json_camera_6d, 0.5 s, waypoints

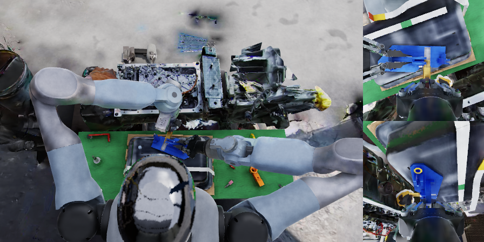R -25 98 1148, -72 -1 69, -36 86 -36, 12. L -49 40 1194, -1 39 92, -94 -32 13, 11. Camera 1726, 1 -38 -92
{"right": {"position": [-0.025, 0.098, 1.148], "rotation": [0.590, 0.512, 0.625, -0.362, 0.859, -0.361], "gripper": 0.012}, "left": {"position": [-0.049, 0.040, 1.194], "rotation": [-0.348, 0.860, -0.373, -0.938, -0.324, 0.128], "gripper": 0.011}}

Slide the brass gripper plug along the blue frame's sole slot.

{"right": {"position": [-0.025, 0.098, 1.148], "rotation": [0.589, 0.510, 0.627, -0.362, 0.860, -0.360], "gripper": 0.000}, "left": {"position": [-0.053, 0.049, 1.191], "rotation": [-0.345, 0.863, -0.370, -0.939, -0.322, 0.125], "gripper": 0.000}}
